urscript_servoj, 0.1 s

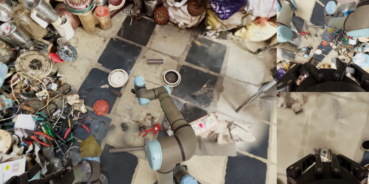R joints 100 -51 84 -124 -90 23, 660 -54 24, 0 1 -100, 22 98 1, 32. L joints 0 -107 32 -15 -62 -91, 258 225 724, 47 2 -88, -3 100 1, 87. Camera 320 -19 1151, 31 -3 -95, -7 -100 0
servoj([1.7445, -0.8951, 1.4716, -2.1574, -1.5780, 0.4081]) # right
rq_move(161) # right
servoj([0.0065, -1.8602, 0.5570, -0.2599, -1.0816, -1.5802]) # left
rq_move(2) # left

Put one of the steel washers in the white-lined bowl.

servoj([1.7451, -0.8871, 1.4766, -2.1658, -1.5780, 0.4077]) # right
